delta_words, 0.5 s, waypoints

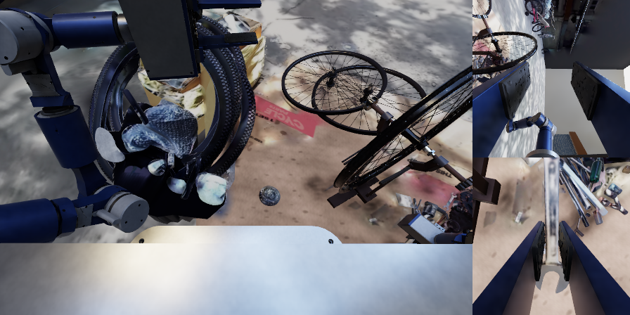R 584 760 172, 30 92 25, 64 0 -77, 14. L 21 176 357, 99 0 12, 0 -100 0, 45. Base. Camera 918, 0 84 54, 100 0 0

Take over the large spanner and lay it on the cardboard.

R right 0 tipaway 0 close 14 L right 0 tipaway 0 close 1 B511478486
